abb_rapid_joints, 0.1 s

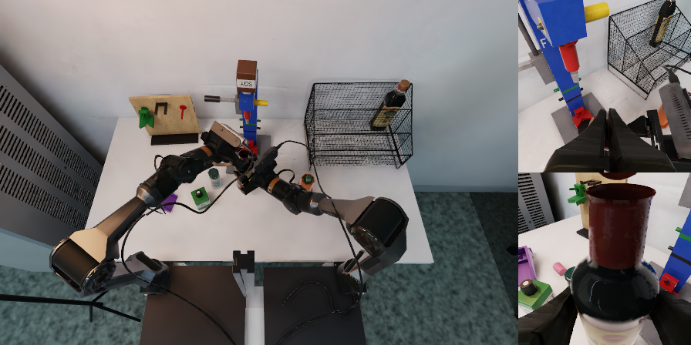R joints 45 97 -40 1 -31 -3, 315 32 173, 64 67 -38, 73 -69 2, 62. L joints -33 77 -60 -25 19 25, 328 45 301, 66 -55 -51, -65 -76 -1, 0. Camera -110 0 965, 46 -2 -89, 0 -100 2
T_ROB_R: MoveAbsJ [44.9,96.7,-40.3,0.8,-31.1,-3.1], vmax, fine, tool0;
T_ROB_R: g_MoveTo 61.6;
T_ROB_L: MoveAbsJ [-33.4,76.6,-60.3,-24.9,19.3,25.4], vmax, fine, tool0;
T_ROB_L: g_MoveTo 0.0;

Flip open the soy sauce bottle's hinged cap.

T_ROB_R: g_MoveTo 47.9;
T_ROB_L: MoveAbsJ [-28.7,76.6,-59.6,-35.5,20.4,37.5], vmax, fine, tool0;
